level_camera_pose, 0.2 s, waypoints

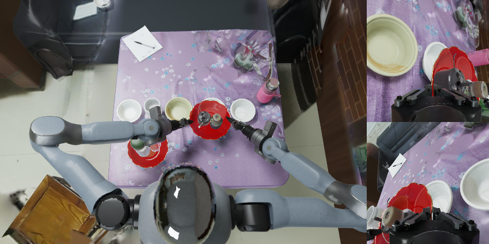R 217 1209 415, -54 54 64, 74 68 5, 5. L 40 1206 393, 62 71 35, 74 -67 6, 5. Camera 1330, 0 95 31, 100 0 0
R554802354446554564574568505005 L510802348562571535574433506005

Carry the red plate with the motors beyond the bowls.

R550801368445553565573568506000 L506801362561570537573432507000
